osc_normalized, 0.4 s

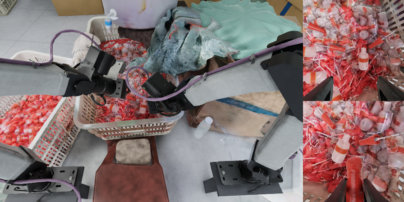R 275 -34 378, 52 19 -83, 29 -95 -4, 18. L 305 96 440, 50 -39 -77, -38 -90 21, 49. Camera -77 13 912, 56 -5 -82, -4 -100 3

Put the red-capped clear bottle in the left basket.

[-0.006, -0.046, 0.047, 0.213, -0.042, -0.067, 1.00, -0.013, -0.124, -0.260, -0.022, 0.053, -0.023, -0.12]
